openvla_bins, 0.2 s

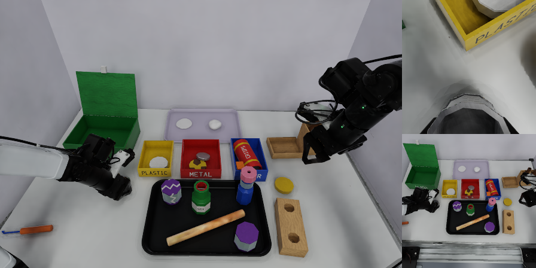R 275 48 594, -15 55 82, -90 26 -35, 67. L -247 164 782, 24 40 89, 86 34 -38, 57. Camera 677, 1 -75 -66

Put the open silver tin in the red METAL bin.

128 128 128 128 128 127 182 128 128 128 128 128 128 42
